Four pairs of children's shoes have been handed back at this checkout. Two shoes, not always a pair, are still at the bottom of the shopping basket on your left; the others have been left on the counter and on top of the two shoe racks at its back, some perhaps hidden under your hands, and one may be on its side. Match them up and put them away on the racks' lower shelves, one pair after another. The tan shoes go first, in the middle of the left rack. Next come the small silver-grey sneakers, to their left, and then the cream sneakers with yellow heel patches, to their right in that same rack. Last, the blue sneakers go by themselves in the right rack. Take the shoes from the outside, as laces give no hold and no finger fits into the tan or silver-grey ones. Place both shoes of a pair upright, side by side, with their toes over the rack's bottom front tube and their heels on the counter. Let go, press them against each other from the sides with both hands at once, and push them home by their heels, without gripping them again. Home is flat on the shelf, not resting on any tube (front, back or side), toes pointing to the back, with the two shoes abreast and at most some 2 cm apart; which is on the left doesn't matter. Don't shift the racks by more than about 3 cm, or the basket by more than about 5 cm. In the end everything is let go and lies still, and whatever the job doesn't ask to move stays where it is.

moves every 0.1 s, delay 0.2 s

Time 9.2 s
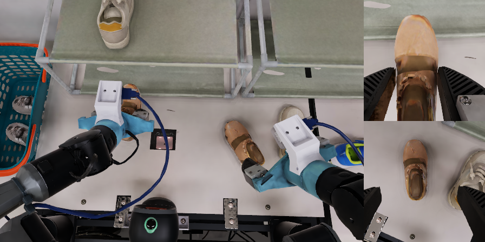C573 R549640276481590539590501543096 L466653305508582557600495493050

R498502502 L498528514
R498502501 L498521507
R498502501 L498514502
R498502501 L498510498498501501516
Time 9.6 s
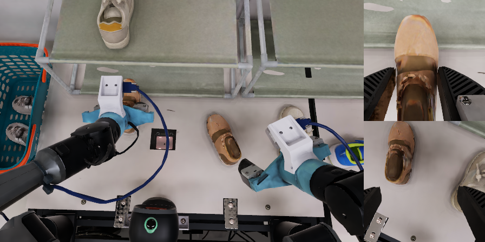C573 R548641276480590538590501544096 L466660312506581558600496496050

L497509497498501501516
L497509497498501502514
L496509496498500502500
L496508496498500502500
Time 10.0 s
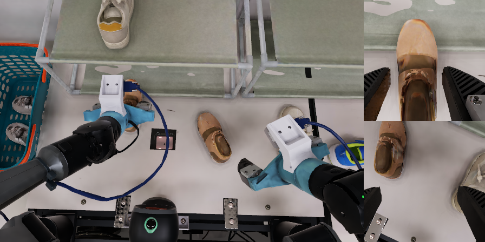C573 R547641277480590538589501545096 L466660313507581558600495496064

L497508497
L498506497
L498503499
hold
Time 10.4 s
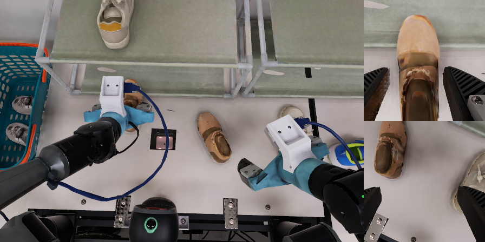C573 R547641277480590538589501545096 L465662312506582557600496496065

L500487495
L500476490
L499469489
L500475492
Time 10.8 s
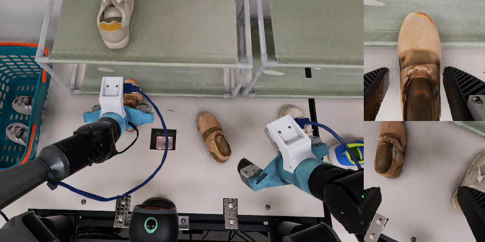C573 R547641277480590538589501545096 L465661311506582557600496496065

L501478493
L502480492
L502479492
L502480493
